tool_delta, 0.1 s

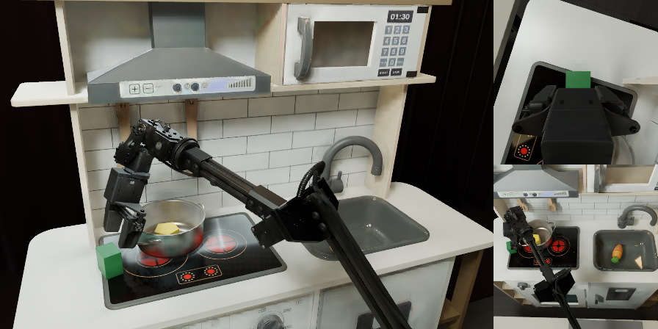R -183 339 534, -30 92 -24, -62 0 78, 47. Camera 407, 1 39 92, 100 -2 0

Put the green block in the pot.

R503499501500500499501
